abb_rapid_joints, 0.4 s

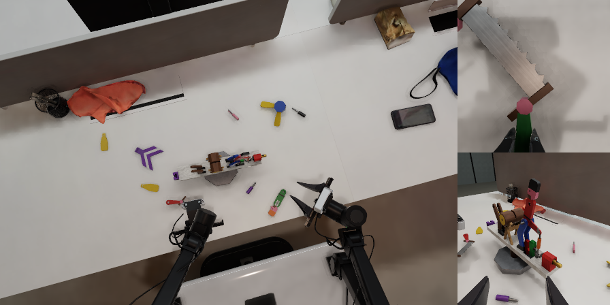R joints -9 54 15 35 -54 -4, 285 -201 204, 69 72 -6, 72 -69 0, 46. L joints -37 91 55 -41 -10 -33, 266 138 43, 25 -1 -97, -5 -100 0, 13. Camera 277 27 1353, 16 -4 -99, -26 -97 0
T_ROB_R: MoveAbsJ [-8.6,53.7,15.0,35.4,-53.9,-3.8], vmax, fine, tool0;
T_ROB_R: g_MoveTo 46.2;
T_ROB_L: MoveAbsJ [-37.1,90.8,55.1,-40.8,-9.7,-32.6], vmax, fine, tool0;
T_ROB_L: g_MoveTo 13.1;

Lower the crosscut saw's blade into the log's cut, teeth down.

T_ROB_R: g_MoveTo 47.1;
T_ROB_L: MoveAbsJ [-37.4,89.2,66.0,-53.2,-9.8,-32.9], vmax, fine, tool0;
T_ROB_L: g_MoveTo 0.0;
